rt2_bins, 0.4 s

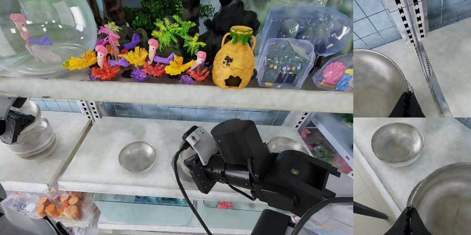R 173 -54 150, 53 55 -65, 72 -69 1, 2. L 313 398 187, 80 -19 -56, -36 -91 -21, 3. Camera -83 -4 555, 73 -5 -68, -5 -100 2

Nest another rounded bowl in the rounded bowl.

0 127 143 112 128 135 127 255 116 96 131 150 115 109 255
